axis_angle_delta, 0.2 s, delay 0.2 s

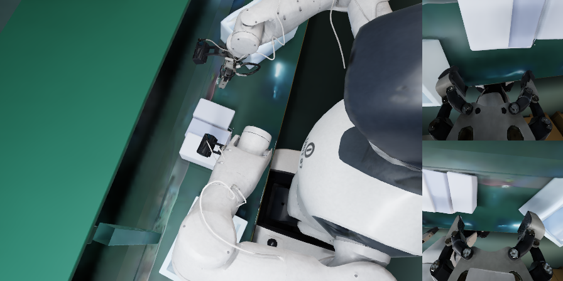R 395 -292 189, 23 2 -97, 9 -100 0, 120. L 286 -21 121, 19 -7 -98, -10 -99 5, 119. Camera 285 204 1091, 8 -26 -96, -95 -30 0

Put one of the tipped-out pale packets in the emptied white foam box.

right position: -0.1 0.1 -0.1; rotation: -0.25 0.96 0.15 0.3; gripper: 12.0
left position: 0.4 0.0 -1.1; rotation: 0.30 -0.72 0.63 0.6; gripper: 12.0
